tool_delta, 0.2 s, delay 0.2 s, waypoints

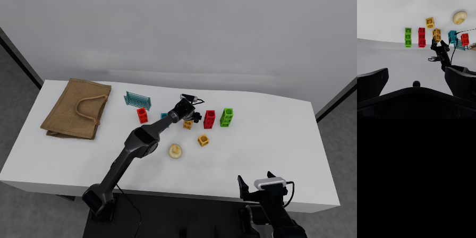R 281 758 207, -12 49 86, -99 -1 -14, 100. L 68 1014 600, 9 94 34, -97 0 24, 68. Camera 1101, 1 86 50, 100 -2 0

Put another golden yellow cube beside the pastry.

R500500500 L503499512500500500501
